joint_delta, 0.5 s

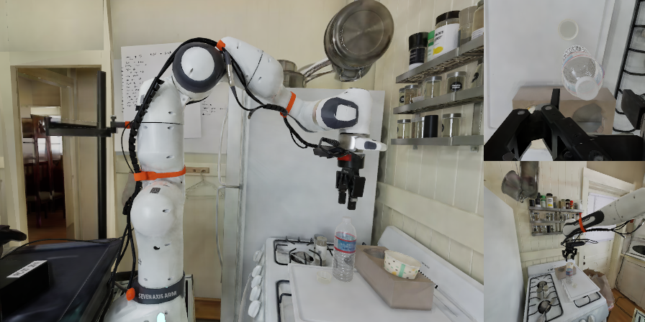R joints -2 -1 4 -114 0 111 13, 544 20 306, -2 0 -100, 22 98 -1, 64. Camera 65 -615 491, 22 97 -9, 98 -21 4

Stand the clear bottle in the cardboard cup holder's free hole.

R500523500451498582501493
